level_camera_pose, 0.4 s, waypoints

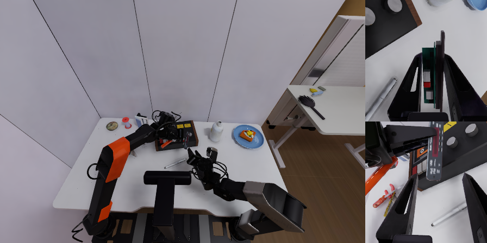R 66 638 370, -29 25 92, 75 66 6, 47. L 29 650 468, 71 62 34, 71 -63 -32, 22. Camera 815, 2 75 66, 100 -2 0
R517659343471525592575566506047 L507662367571562534571437468022

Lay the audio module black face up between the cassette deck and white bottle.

R509665351471526592575566505046 L508662367571562534570437468011
